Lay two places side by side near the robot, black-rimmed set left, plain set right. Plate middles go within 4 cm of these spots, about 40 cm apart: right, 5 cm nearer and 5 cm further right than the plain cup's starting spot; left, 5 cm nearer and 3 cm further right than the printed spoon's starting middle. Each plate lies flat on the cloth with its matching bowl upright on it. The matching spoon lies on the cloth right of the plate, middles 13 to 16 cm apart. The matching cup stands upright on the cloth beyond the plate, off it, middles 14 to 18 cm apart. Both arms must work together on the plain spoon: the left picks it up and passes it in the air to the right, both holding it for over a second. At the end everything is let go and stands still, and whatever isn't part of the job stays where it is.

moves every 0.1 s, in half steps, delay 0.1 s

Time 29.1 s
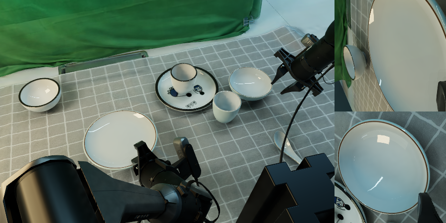C550 R578642389473593526566538435030 L485646334454556568532583453007

hold
R492522508 L523480498500514500494
R483546516 L545460495498528499494
R478564521 L570446492496552501494
R476570518 L587444492495568503494
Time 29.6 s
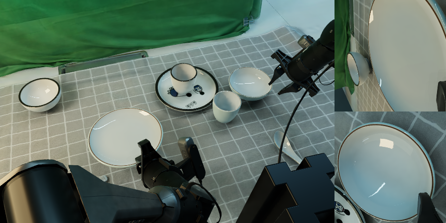C550 R577644390473593527567538436030 L487643334458557571529582452007

R480558511 L591458491495580503494
R484548506 L584474489495586505494
R491530502 L576488487492586506494
R495518497 L574492487490588506494
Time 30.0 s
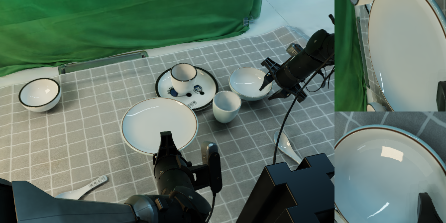C550 R573653394473592527567538436030 L502633332493559581505581442007

R498510493 L563502488486586507494
R498508493 L554510485483586510494
R498508493 L541522480483586508494
R498508493 L534530474482588504494
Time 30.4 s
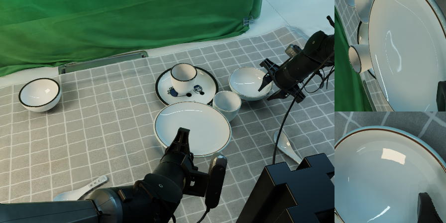C550 R573654394473592527567538436030 L511633331526565572475576440007

R498508493498500501470 L534508480498582491494
R499506496499500502470 L539484486509574482494
R501504498499500502486 L537468493516552477494
R500502500500500500494 L572484488516544479494
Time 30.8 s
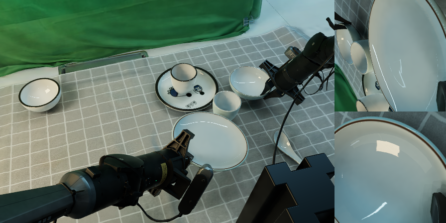C550 R573655393473592527567538436007 L514635330552566554452575455007

R502500501500500500494 L604506482511542482494
R502474499500502500494 L600536483504536486494
R502450499 L582548487502530486494
R501428498 L553548496502514486494
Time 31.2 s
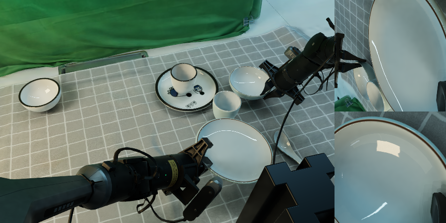C550 R573655393473592527567538436006 L525640328564563544445578469007

R501410502 L537544500502504486494
R501432504 L525542500502500486494
R503458503 L516548500502500486494
R503476503 L514540502504500486494
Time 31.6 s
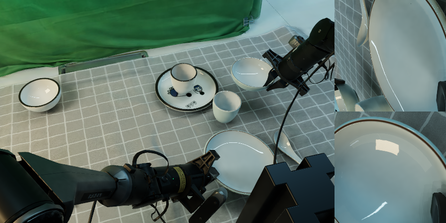C550 R572646393472593526566538435006 L529648328566563542445578470007

R503480503 L514528504504500486494
R503480505 L514508504504498486494
R503480505 L510504503503498490494
R503482505 L506502500500498492494
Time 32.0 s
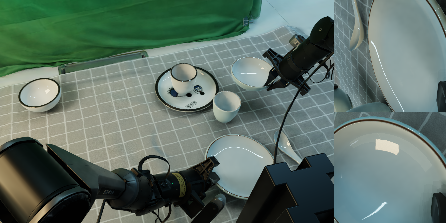C550 R572645392472593525566538435006 L530654328568560542447580471007

R503490503 L504502499500500494494
R501494502 L504502499500500494494
L504502499500498494494
L504500499500498494494
